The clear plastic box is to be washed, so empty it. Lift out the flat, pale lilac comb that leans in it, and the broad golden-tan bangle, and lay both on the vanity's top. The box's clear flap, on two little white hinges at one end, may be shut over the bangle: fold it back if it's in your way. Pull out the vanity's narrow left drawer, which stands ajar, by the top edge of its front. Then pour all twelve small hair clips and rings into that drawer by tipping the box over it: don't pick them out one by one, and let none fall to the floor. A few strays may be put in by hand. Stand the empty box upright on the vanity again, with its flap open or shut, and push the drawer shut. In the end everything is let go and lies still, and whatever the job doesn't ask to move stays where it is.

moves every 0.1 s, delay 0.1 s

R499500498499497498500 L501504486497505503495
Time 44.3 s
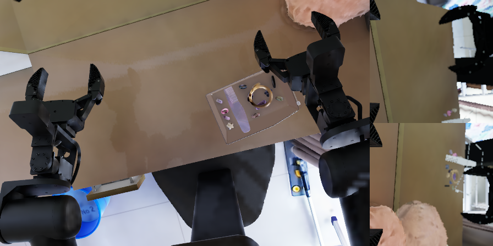C599 R535676280474559577594498533106e577626152 L420673258494556582600500507105e434627123

R497500495498494496500 L503508473494510506495
R495499493497490493492e530496517 L502511465492512508489
R493499491496487491492e534495523 L503511464492512508491e466473477
R496498495497490493493 L502508472494509507493e473477483
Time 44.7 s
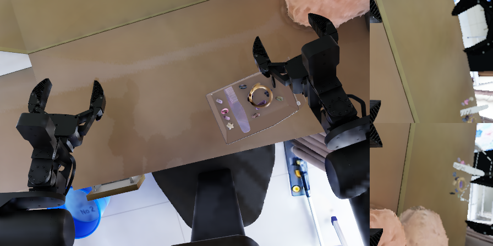C599 R534677277471564571590493543103e583625156 L421677248500563578599509493098e427621117

R494498494497490494491 L503508472494509506490
R494499492496488492494 L504509468493511507493
R495498494497490493500 L503508473494510506495
R495497495497490493493 L503507473495510506491
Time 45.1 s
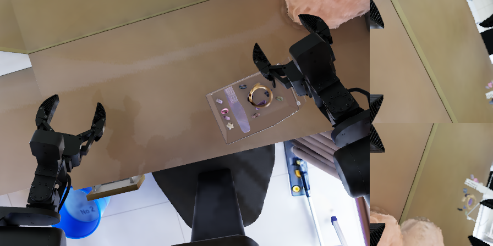C599 R532677274468571563582487556094e592623164 L422681236504570571596517478088e417611111

R494499492496488492494 L503508468494511507493
R495497495498490494495 L504508472494509506494
R494498494497490494492 L504508473494510506491
R494500491496488492494 L505509468493512507493
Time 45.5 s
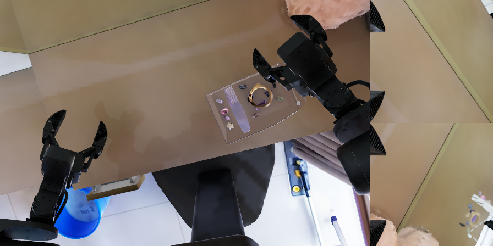C599 R530677271467578553570483570087e598621175 L423684223506577564589524462079e409601107

R494498495498490493495 L504508472494509506494
R494499494497490493493 L504507472494509505491
R494499491496488492494 L505509468493512507493
R495497495497490494495 L504508473494510506495
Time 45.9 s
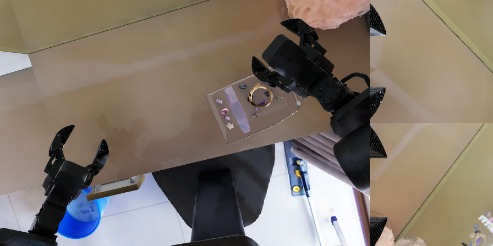C599 R528677267468584543556480581080e602619187 L424688211507583555579529447069e402593106

R495498494497490494493 L505508471494510505491
R495499492496488492494 L503510466492511507492
R495499494497490493495 L504508471493509505494
R495498495498490493493 L505508471494509505491
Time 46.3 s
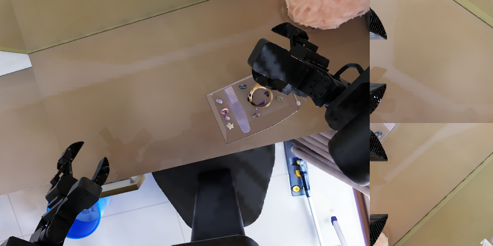C599 R527677264470589535543480588074e605616198 L425690201507587548570530435061e396586107

R494499491496488492494 L503510466493511507493
R495498495497490494495 L504509470493509506495
R496498497498490493493 L504509471493509506491
R497500493496488491494 L504510467492511507492
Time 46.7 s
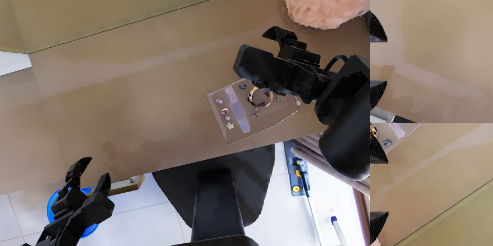C599 R524677261474593526527482594067e604612211 L426694190505592540558530424053e391582111

R499498499498491492495 L504508470493509506494
R500496504499491492493 L504508471494509505491
R498498498497489491494 L503509468493511507492
R499498499498491493495 L502509471493509506495
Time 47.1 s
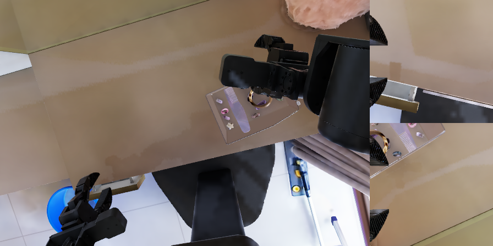C599 R523677257481597516511486598060e602601228 L427697178501595530543527414044e386581115

R498498501499491493492 L504508473494509505491
R497500495498490493494 L502508473494510506493
R497499497498490494495 L503508473494509505494
R498499498498494496500 L502505483496505504500
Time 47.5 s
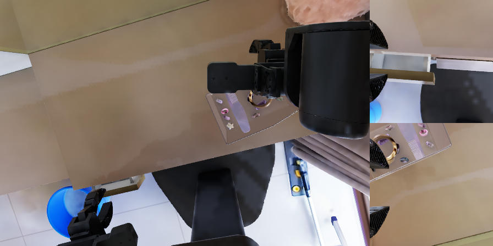C599 R522677255488599510496489599053e596594240 L428700167497597522529523407035e384583119

R496499496498491494494 L500503492498502502500
R495499492496487490494e469476530 L499501498
R497499496498491493500
R498499500499492494493
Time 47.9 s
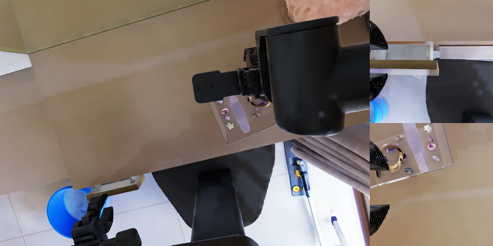C599 R520677252497600504482495598048e588587249 L428701164495598520525521406033e384585119

R498500494497490493494
R495499495497490494500e474475519
R497500496497491494493e474473517
R499499500498491493494
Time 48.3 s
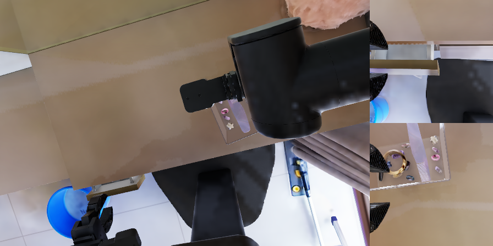C599 R518677248505600499469502595042e579580255 L428701164495598520525521405033e384585119

R498499497498491494495
R497499497499493495500
R499500499499497497500e485485506
Re493488503
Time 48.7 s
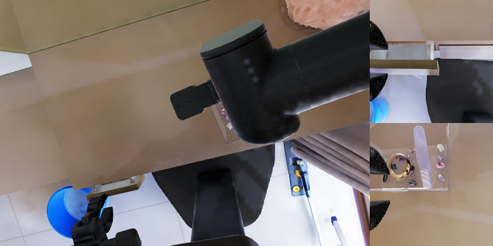C599 R518676247513599496460508591037e570574259 L428701164495598520525521405033e384584119

R501500505
hold
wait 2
R498515502501499501494
R497530502501499501494
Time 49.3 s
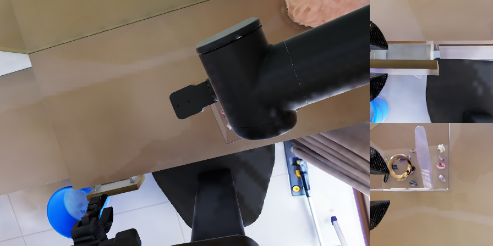C599 R517677248513599497459508591036e569572260 L428701164495598520525521405033e384584119

R502524497499499499495
R504523496e492504501
R503528498e492506500
R505519499500500499469
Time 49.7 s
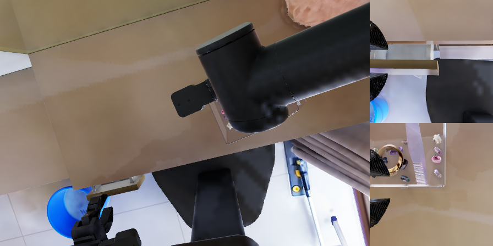C599 R517689248512599498458507590031e566576260 L428701164495598520525521405033e384584119

R503506498500501499469
R500500499500500500478
hold
hold
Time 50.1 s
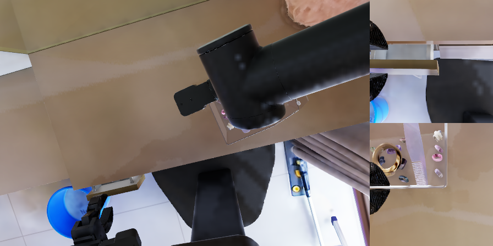C599 R518691247513599498458508591003e565577260 L428701164495598520525521405033e384584119

hold
hold
R499500501500508500498
R497499502500516500498
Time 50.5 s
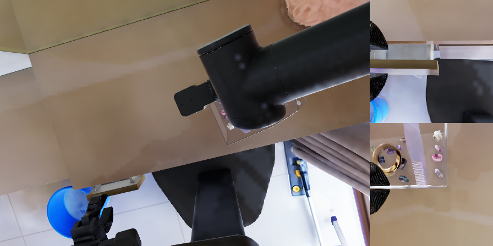C599 R518691247513599497462508592003e566579259 L428701164495598520525521405033e384584119

R493498503500519501498
R492498503500520501498e503510497
R493498501499520501498e501506498
R494498504500520501498
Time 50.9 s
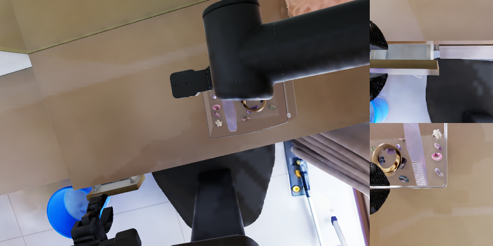C599 R516690248512599494485507599003e567584258 L428701164495598520525521405033e384584119

R495499503500520500498
R496500500499521500498e502500500
R495500500499521501498e503494502
R497499503500520500498
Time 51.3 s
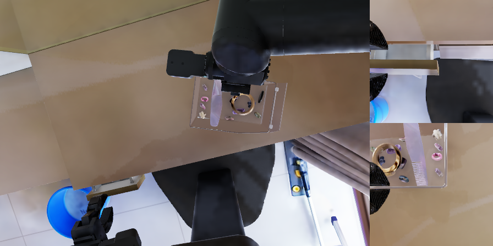C599 R514690248509599491515508599003e569586257 L428701164495598520525521405033e384584119

R497500502500520499498
R496500500499520500498
R496500498499519500498
R496500498499520500498
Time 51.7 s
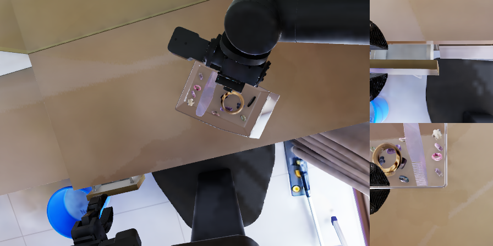C599 R512690249506599489542507590003e572586256 L428701164495598520525521405033e384584119

R495500497499520501498
R495500497500520500498
R493500495499519500498
R492500495499519501498
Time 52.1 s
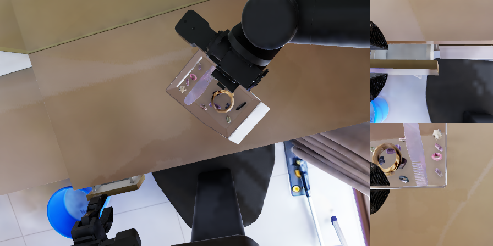C599 R510690249503599488567507574003e576587254 L428701164495598520525521405033e384584119

R493499496499520501498
R492499496499520501498
R491499495499519501498
R490499495500519501498e512514489
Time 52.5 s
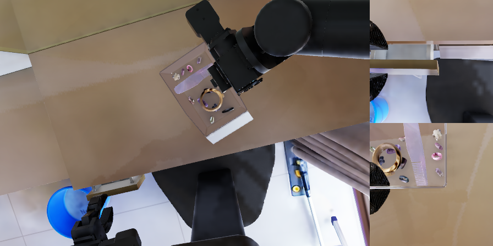C599 R507690247499599488587507549003e582591251 L428701164495598520525521405033e384584119

R490499495500520501498e511515488
R489499494499520501498
R490499495499520500498
R490499496499520501498
